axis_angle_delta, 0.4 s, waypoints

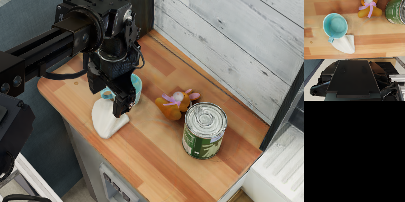R 204 127 116, -11 1 -99, 5 -100 -2, 50. Camera 40 -179 605, 35 44 -83, 78 -62 0

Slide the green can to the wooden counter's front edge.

position: 14.8 -9.9 -1.0; rotation: 0.01 -0.99 -0.15 16.5
